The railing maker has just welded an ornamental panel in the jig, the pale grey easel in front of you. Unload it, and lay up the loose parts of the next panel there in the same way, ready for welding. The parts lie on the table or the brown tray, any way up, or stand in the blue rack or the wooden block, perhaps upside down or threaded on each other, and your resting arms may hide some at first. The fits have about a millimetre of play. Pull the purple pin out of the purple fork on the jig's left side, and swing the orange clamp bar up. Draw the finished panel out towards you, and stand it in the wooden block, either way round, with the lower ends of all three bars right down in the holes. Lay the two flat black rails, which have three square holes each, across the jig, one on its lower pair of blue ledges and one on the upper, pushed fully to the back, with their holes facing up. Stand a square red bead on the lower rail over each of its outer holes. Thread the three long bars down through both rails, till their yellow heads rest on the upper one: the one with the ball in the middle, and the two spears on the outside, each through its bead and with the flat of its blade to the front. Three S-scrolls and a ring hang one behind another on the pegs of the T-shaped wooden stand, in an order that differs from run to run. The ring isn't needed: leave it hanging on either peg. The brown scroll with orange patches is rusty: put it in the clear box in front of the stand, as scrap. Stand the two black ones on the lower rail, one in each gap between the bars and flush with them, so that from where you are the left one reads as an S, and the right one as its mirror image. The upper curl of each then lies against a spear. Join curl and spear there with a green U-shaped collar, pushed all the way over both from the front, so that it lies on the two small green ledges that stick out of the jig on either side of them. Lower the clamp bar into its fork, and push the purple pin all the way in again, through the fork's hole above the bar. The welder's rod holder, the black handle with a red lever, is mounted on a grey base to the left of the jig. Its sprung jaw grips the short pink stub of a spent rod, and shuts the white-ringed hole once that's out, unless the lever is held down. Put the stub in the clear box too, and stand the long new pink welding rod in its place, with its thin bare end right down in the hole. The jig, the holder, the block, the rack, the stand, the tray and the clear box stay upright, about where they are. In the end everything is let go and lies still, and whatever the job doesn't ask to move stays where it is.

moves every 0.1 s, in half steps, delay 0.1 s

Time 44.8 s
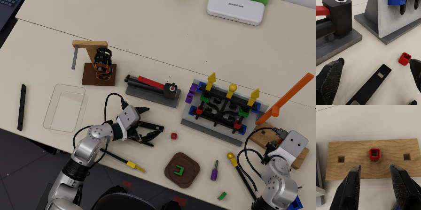C569 R590717300544570556579499438036e554694241 L498721321587534537543486411082e436707265

R497506497
R497506497
R497506497
R497506497
R497506497
R497506497
R497506497
R497506497
R497506497
R497504497
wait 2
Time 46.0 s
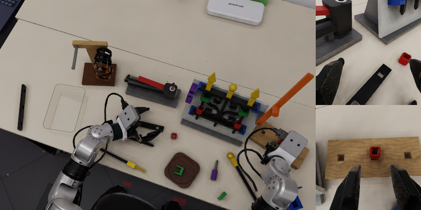C569 R589718299544571555579499439036e554694241 L498721321587534537543486411082e436707265

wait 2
R509510507
R514518516502504499500
R514520516
R514514516
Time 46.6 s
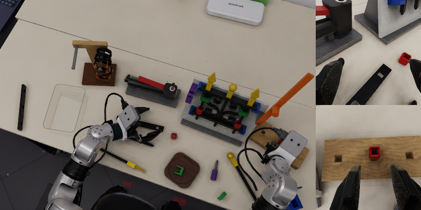C569 R591721300544571554578499437036e554694241 L498721321587534537543486411082e436707265

R513510517502502499500
R514510514
R516508513499504498500
R512504510
